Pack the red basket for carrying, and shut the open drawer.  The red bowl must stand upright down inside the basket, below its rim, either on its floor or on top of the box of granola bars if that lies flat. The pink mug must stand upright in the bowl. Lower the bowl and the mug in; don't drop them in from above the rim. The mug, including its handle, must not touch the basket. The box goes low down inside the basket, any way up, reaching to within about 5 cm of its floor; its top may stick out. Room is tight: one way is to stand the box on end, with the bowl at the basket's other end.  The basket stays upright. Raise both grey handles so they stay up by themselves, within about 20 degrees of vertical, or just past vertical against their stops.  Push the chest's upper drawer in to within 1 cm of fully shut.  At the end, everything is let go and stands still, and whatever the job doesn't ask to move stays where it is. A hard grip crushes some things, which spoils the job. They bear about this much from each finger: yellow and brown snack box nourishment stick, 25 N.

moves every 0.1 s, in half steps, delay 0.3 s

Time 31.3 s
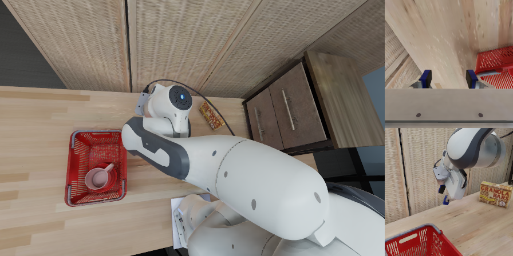C565 R501668316470594518524490596061e559547226

R598510545509518518500
R603512534509518518500
R607512527511520520500
R612514514509520518500
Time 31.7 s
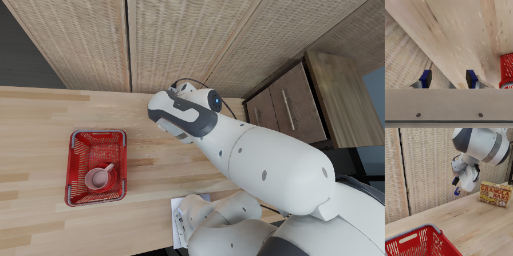C565 R521670327461588529541488591061e561548229

R613516505509520518500
R619516492509518518500
R624516486511520520500
R626516479511520520500
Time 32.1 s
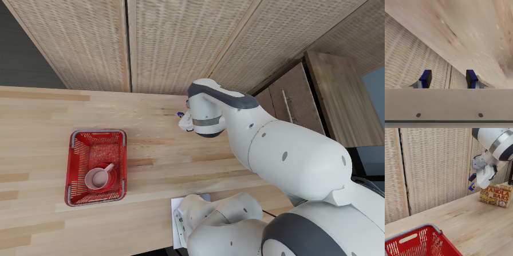C565 R545672330456580540556490582061e565548230

R627518478509518518500
R627518478509518518500
R627520478509518518500
R605520485509518516500
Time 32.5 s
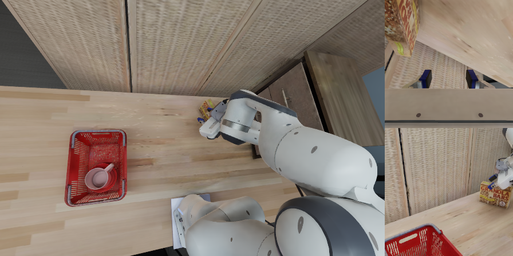C565 R572676326453570553570493571061e571548231

R583520492507514512500
R550516498504508508500
R537510499503506507500
R518504498
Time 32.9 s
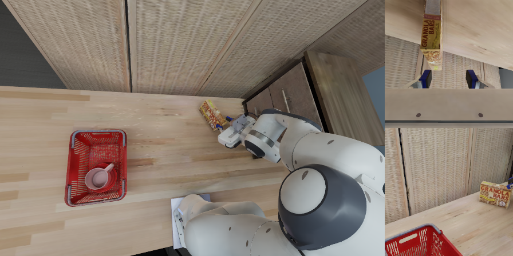C565 R594679321453561563579498561061e574550236

R506502502
R499500504
hold
R504502501
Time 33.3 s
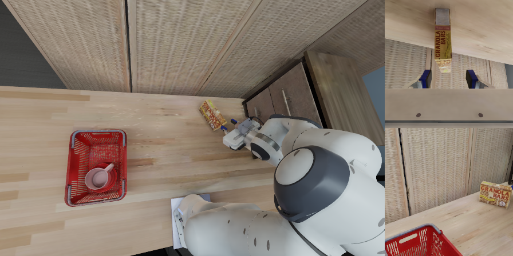C565 R598681321453559565581500558061e575551241

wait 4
R508524510
R514546519502502501500
R501566527
R485566533
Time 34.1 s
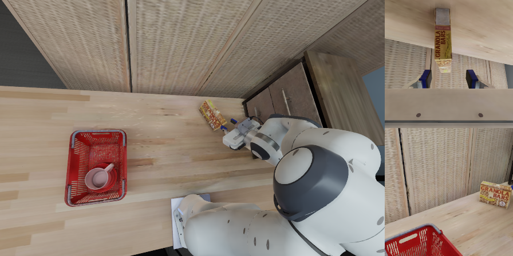C565 R599682322453559566581500558061e574553245

R480546530
R487534523
R496514509
R499504502
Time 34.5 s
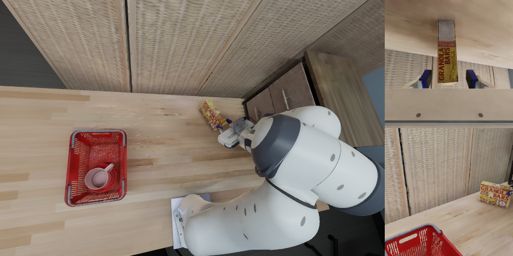C565 R597695327453559566581500558061e571559259

R503498499500500500495
R500496500500500500495
R497498501500498500492
R498500499500498500492
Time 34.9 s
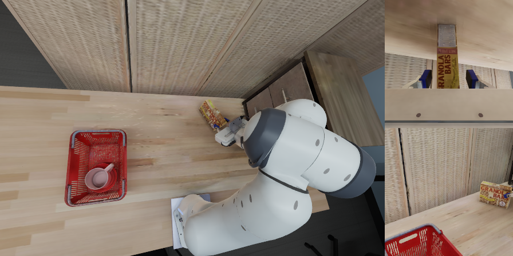C565 R597697328453559566582500558059e570561263

R500500500500500500492
R500500500500500500492
R500500500500500500492
R500500500500500500492
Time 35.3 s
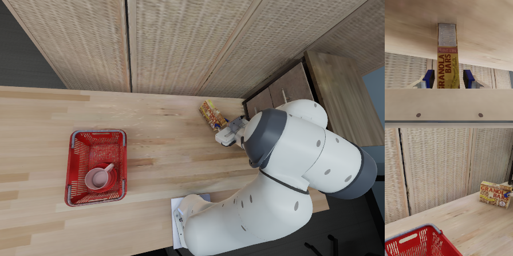C565 R597696328453559566581500558048e571561263

R500500500500500500492
R500500500500500500492
R497500501500500500492
R497500501500500500492
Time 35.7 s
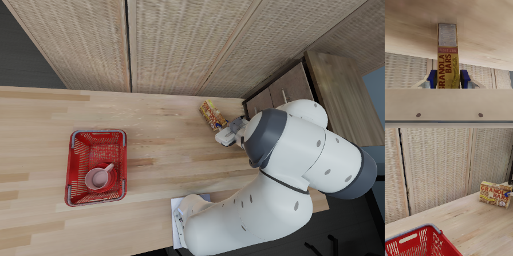C565 R597696328453559566582500558036e571561263

R497500501500500500492
R500500500500500500492
R500500500500500500492
R500500500500500500492
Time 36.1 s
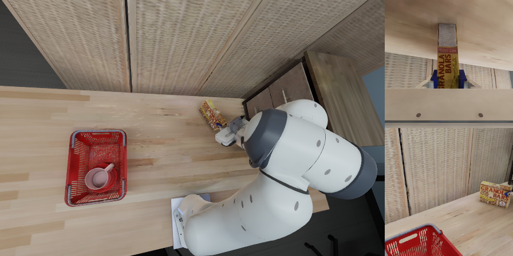C565 R597696328453559566582500558027e571561263

R500500500500500500495
R500500500500500500495
R500500500500500500506
hold
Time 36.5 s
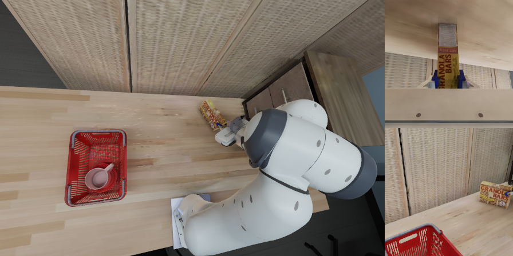C565 R597696328453559566582500558025e571561263

hold
hold
R500484500
R500466500
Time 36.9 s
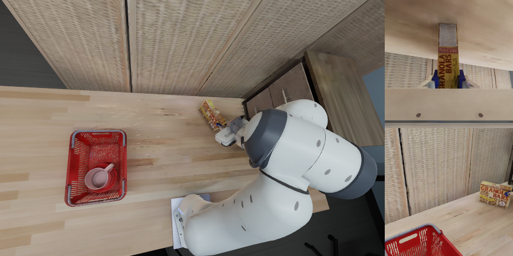C565 R597696328453559566582500558025e571560261

R498424499
R498394496
R478390500498498496500
R462406503495496494500
R419438515488490482500
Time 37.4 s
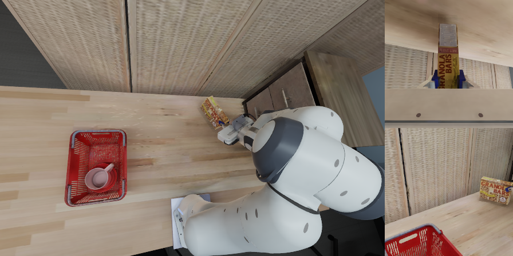C565 R597683329453558567582500558025e572555250

R395450522484484470500
R373460527482484466500
R374464525483484469500
R378466526485484468500
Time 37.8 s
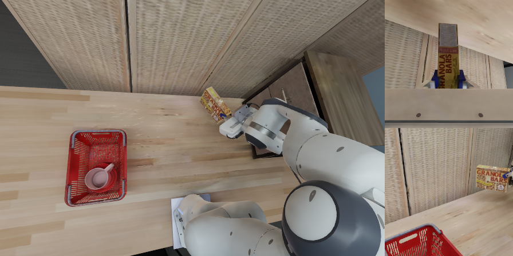C565 R582667332456567560576493564025e573548228

R380464527485484468500
R377460524485484468500
R378462518485484468500
R382464509485484465500
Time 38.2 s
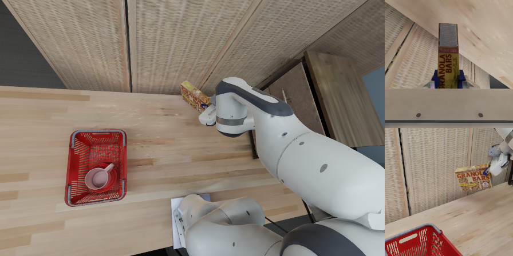C565 R555660337467582547565483575025e568547223

R374462503483484464500
R372464492483484461500
R378464484484484463500
R390468473485486465500
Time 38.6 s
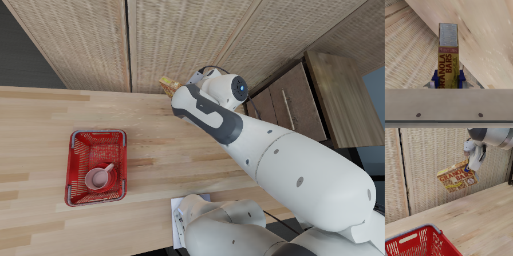C565 R531653339480591535550479584025e562547222

R400472465485486468500
R401474454487484467500
R398476444487484469500
R405478433487486469500
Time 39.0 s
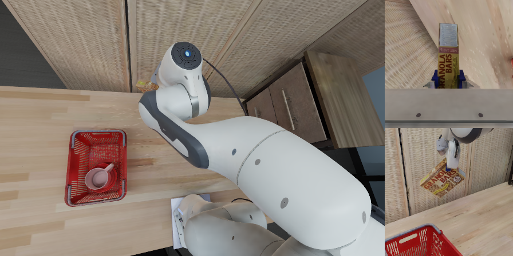C565 R507647332501597523533478592025e557547222

R407478427485484468500
R409478413487484467500
R408478408488484468500
R412480406488484468500
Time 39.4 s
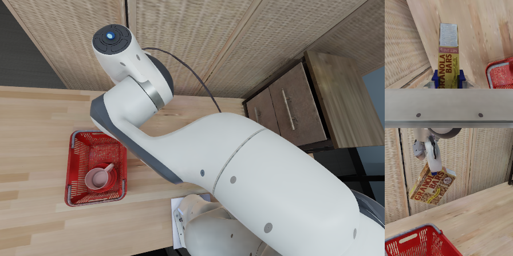C565 R487642317520597514516482597025e552548226

R412482406488486468500
R422484420488488472500
R431486431490488476500
R455488457494492484500
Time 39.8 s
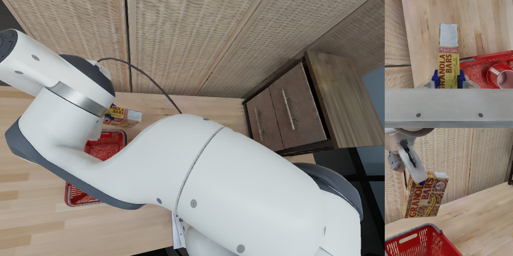C565 R468638296541591509500490599025e544551232

R467490470496496488500
R486494488499498494500
R496498499
hold
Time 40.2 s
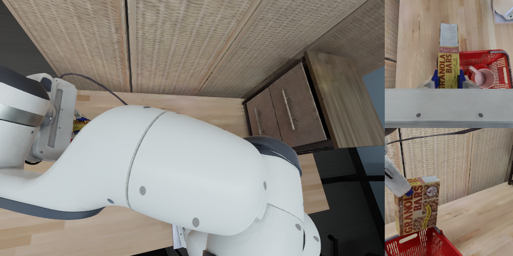C565 R458637285552585507492497600025e536555240

hold
hold
hold
hold
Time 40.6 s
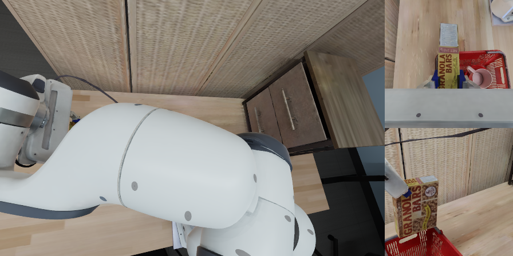C565 R457636285553585507492496600025e533557242

hold
R480514479497496491500
R460528456492492483500
R461560458495494487500
R479576485
R501586506
R499592502
R497598498
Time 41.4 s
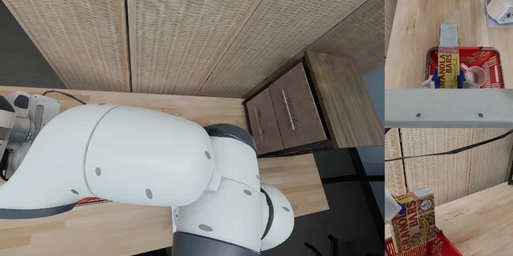C565 R451647278559581507488500599025e526562247

R497596501
R499582502
R498570499
R498556499
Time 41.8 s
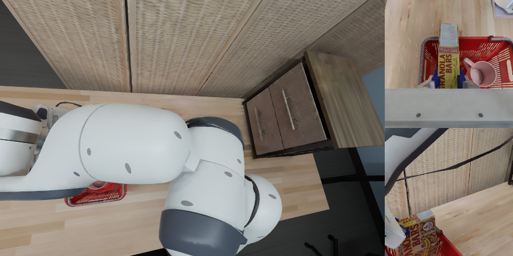C565 R452667278558581507488501599025e523566251

R497548501
R497526501
R497508501
R497496501
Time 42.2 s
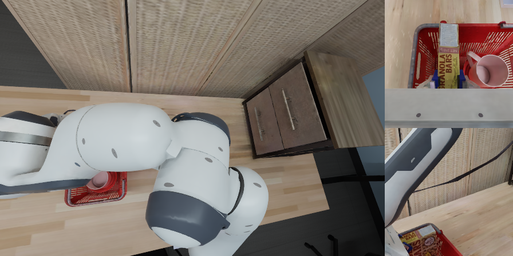C565 R452679278558581507488500599025e520570254

hold
hold
hold
hold
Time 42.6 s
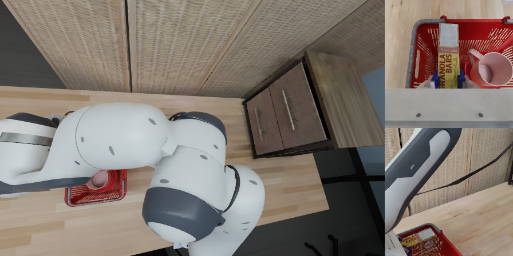C565 R451680278558581507488500599025e519572255

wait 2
R500504500
R500508500
R500512500
R499514502
R499514502
R498514499
R500500500
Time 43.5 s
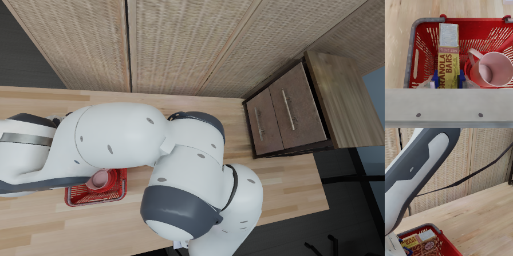C565 R452682278559581507488501599025e518572256

R500500500
hold
hold
R500500500500500500530
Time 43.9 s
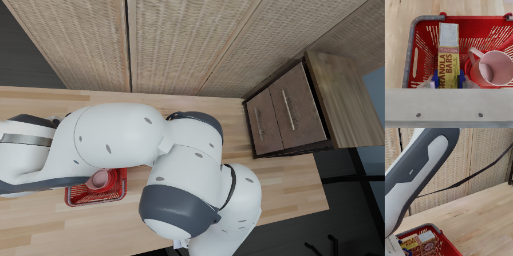C565 R451683278559581507488500599025e518573256

R500500500500500500530
R500500500500500500518
hold
hold
hold
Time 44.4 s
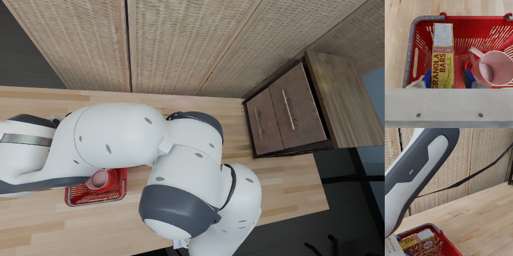C565 R451683278559581507488500599054e518573256

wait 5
R489470498
R478438497
R472416505499500502495
R477422513498500503495
R490458536494500530492
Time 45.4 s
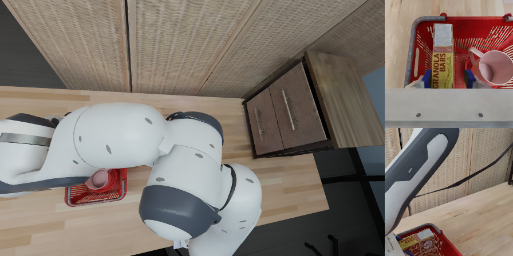C565 R449677278558581507488500599054e519572255

R497480551492500558492
R516498557493500563492
R523510545494500552492
R503518524495500535492
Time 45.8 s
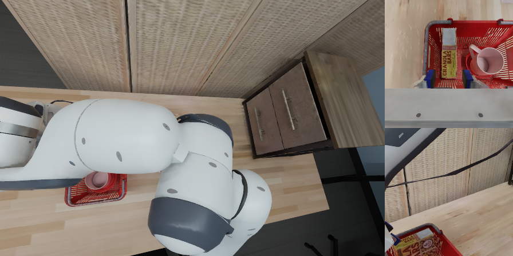C565 R444666285540592505488500599044e525566252

R502510518496500527492
R503500507498500511493
R501498498499500504495
R501500496
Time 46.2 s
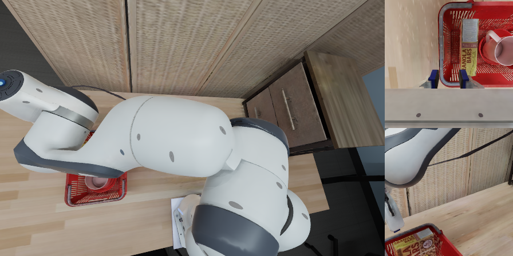C565 R446668293512599501488500599032e537558249

hold
hold
hold
hold
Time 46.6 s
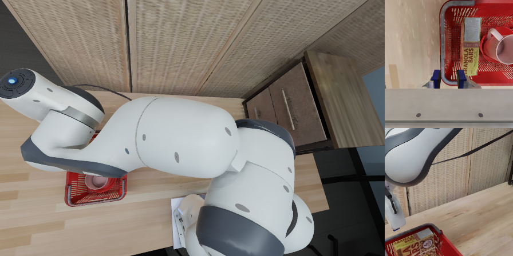C565 R446668293511599501488500599028e538557248

R503518514499500512500
R502534528497500522500
R507534525498498518500
R503532509498498506500
R492524494
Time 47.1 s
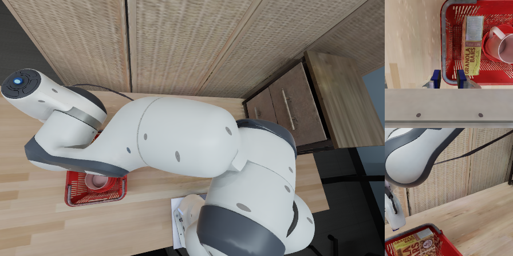C565 R447670295503600501488500599028e538558249

R494530498
R499528504
R501520503
R498512499
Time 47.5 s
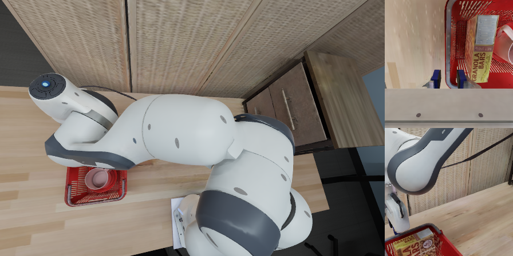C565 R447677296500600500488500599028e539559252

R498512499
R497516501
R499518502
R497516501
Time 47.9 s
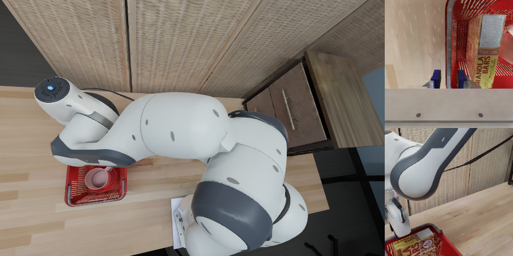C565 R447680296500600500488500599028e538560254

R499508502
hold
R499502502500500500472
R497502501500500500472
